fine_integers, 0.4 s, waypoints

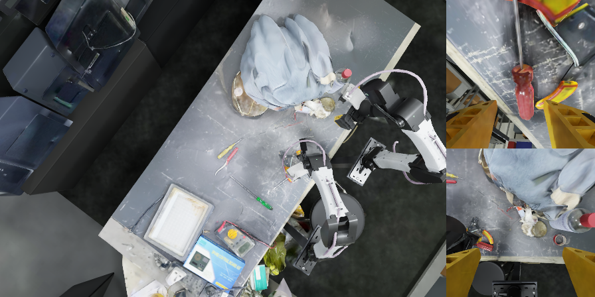R 278 -278 298, 44 1 -90, -2 -100 -2, 94. L 223 -77 46, -18 -12 -98, 90 -42 -12, 54. Camera 528 134 1356, 3 -5 -100, -85 -53 0
27813,-27782,29791,-30446,414,-7130,9400,22265,-7710,4628,-26236,-16911,3452,5375

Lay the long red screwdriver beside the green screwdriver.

27822,-27779,29811,-30441,412,-7146,9400,22614,-7837,4752,-26257,-17671,4635,5476
